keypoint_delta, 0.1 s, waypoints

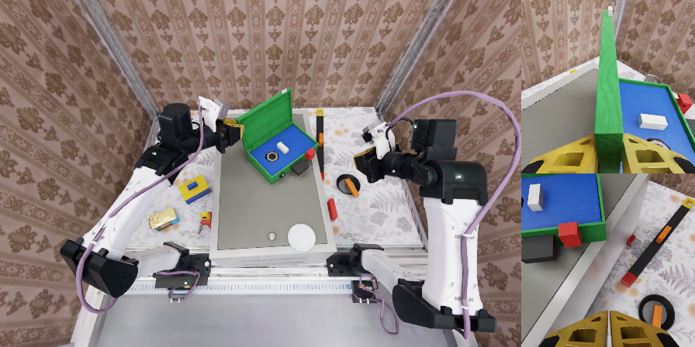R 248 505 334, -40 67 62, 84 1 54, 0. L -77 487 437, 79 26 56, 61 -21 -77, 13. Camera 845, -3 87 50, 100 3 0

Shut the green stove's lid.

R499500499501500502501499502 L511495477481508526495492506
